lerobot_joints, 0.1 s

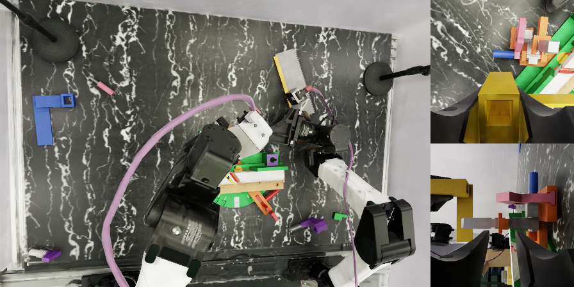R joints 8 140 74 65 -69 89, 446 -63 84, 20 98 -1, 1 -1 -100, 32. L joints -23 112 113 -56 14 21, 428 90 203, 41 -44 -79, -74 -67 -1, 30. Camera 458 179 723, -6 -18 -98, 2 -98 18
{"right_j1.pos": 8.4, "right_j2.pos": 139.5, "right_j3.pos": 73.6, "right_j4.pos": 64.9, "right_j5.pos": -69.3, "right_j6.pos": 88.5, "right_grip.pos": 35, "left_j1.pos": -23.2, "left_j2.pos": 112.5, "left_j3.pos": 113.1, "left_j4.pos": -55.8, "left_j5.pos": 13.6, "left_j6.pos": 20.9, "left_grip.pos": 33}

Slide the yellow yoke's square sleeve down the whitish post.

{"right_j1.pos": 8.4, "right_j2.pos": 139.5, "right_j3.pos": 73.6, "right_j4.pos": 64.9, "right_j5.pos": -69.3, "right_j6.pos": 88.5, "right_grip.pos": 35, "left_j1.pos": -26.9, "left_j2.pos": 114.1, "left_j3.pos": 117.4, "left_j4.pos": -56.5, "left_j5.pos": 12.0, "left_j6.pos": 17.8, "left_grip.pos": 0}
